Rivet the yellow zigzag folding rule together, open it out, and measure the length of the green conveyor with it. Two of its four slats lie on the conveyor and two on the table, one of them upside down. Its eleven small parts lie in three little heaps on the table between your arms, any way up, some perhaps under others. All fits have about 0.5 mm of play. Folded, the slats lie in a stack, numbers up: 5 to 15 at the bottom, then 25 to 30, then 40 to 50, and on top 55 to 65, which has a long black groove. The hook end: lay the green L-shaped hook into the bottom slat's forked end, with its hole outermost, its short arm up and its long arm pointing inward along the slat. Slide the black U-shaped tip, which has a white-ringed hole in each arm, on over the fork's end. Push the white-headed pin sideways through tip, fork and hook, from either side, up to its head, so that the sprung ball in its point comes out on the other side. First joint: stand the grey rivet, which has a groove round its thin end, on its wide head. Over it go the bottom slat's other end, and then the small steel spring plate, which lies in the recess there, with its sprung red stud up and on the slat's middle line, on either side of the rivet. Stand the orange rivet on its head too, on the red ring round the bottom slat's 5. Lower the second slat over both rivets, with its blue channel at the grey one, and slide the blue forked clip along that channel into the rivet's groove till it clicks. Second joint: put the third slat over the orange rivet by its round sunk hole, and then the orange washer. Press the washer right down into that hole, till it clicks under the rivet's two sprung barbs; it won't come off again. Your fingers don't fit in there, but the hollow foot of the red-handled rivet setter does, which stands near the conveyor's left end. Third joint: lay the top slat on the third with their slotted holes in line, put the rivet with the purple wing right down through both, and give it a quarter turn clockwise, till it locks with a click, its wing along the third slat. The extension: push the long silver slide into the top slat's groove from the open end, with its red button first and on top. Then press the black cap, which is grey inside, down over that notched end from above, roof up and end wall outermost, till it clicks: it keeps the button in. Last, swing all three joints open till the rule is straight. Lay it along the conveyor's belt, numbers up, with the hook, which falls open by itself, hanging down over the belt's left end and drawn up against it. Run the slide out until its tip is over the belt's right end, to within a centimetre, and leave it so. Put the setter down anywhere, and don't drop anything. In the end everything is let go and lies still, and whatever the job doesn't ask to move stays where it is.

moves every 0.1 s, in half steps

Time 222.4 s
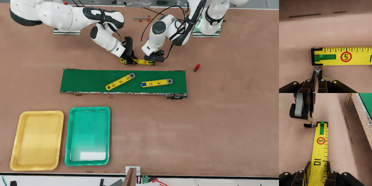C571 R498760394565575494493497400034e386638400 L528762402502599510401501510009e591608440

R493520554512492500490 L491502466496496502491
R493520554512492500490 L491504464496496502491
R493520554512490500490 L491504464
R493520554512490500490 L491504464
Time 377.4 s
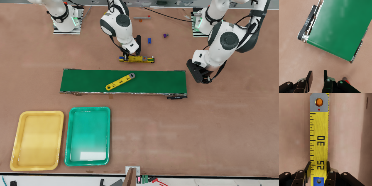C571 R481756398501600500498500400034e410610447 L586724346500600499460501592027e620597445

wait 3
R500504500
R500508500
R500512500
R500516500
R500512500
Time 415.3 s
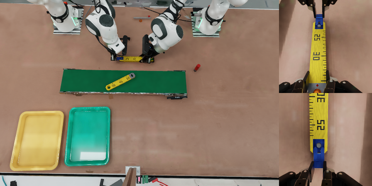C571 R461758399502600499498499400021e400605447 L504760398442581500502502600035e583613442

R500502502 L498516498
R506502502 L496516498
R510502502 L494516498
R516502502 L492516498
R520502502 L492516498
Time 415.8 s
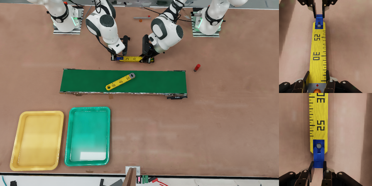C571 R461758399501600500498500400021e401605447 L504760398442581500502502600035e583613442

R524502502 L490516498
R522502500 L490516498
R522502500 L490516498
R518502500 L490516498
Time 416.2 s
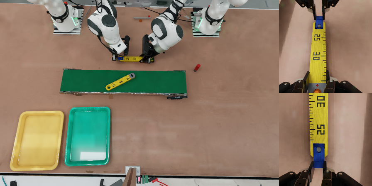C571 R463758399501600500498500400021e402605446 L504760398442581500502502600035e583613442

R518502500 L490516498
R516502502 L490516498
R514502502 L490516498
R514502502 L490516498
R514502502 L490516498
R512502502 L490516498
R512502502 L490516498
R512502502 L490516498
R512502502 L490516498
R512502502 L490516498
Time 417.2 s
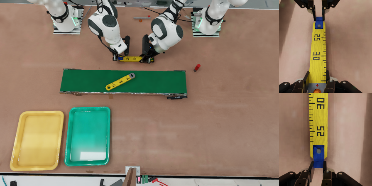C571 R464758399501600500498500400021e402606446 L504760398442581500502502600035e583613442

R510502502 L490516498
R512502500500498500490 L488516498
R514502500 L486516498
R514502500 L484516498
R514502500 L482516498
R510502500 L482516498
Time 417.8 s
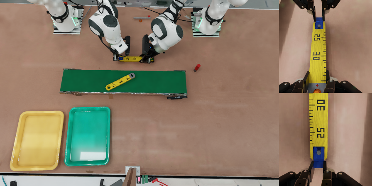C571 R464758399500600500498500400021e402606446 L504760398442581500502502600035e583613442

R510502500 L482516498
R510502500 L482516498
R510502500 L482516498
R510502500 L482516498
R510502500 L482516498
R510502500 L482516498
R510502500 L482516498
R508502500 L486510498
R508500500 L488506498
R508500500 L492500500
R506500500 L492498500
R506500500 L492498500
R506500500 L492498500
R506500500498498500514 L492498500502500498515
R506500500498498500511 L492498500502500498515
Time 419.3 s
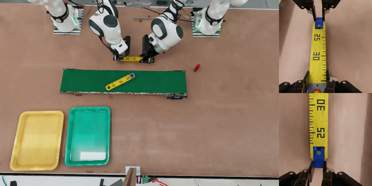C571 R464758399500600500498500400025e403606446 L504760398442581500502502600037e583613442

R506500500498498500511 L492498500502500498515
R506498500 L492498500502500498510
R506494494 L492496496
R502490492 L496494494
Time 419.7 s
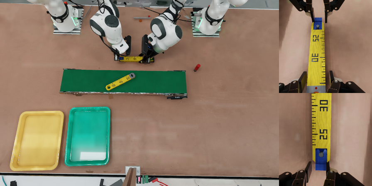C571 R465759400500600500499500400032e404607446 L503761399443582501503501600050e582613442

R500492492 L498494494
R498492492 L502496496
R498492494 L504498498
R496494496 L504498498
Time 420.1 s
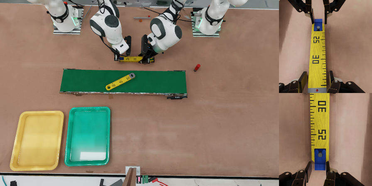C571 R466759399500600500498500400032e404607446 L502760399443582501502500600050e582613442

R496494498 L504498498
R496496500
R496496500
R496496502
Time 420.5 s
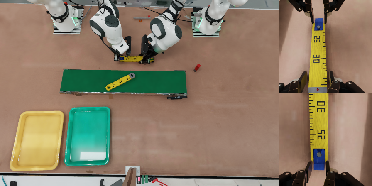C571 R466758399500600500499500400032e404607446 L503760398443582501502501600050e582613442

R496496502
R496496502
R496496502
R496496502
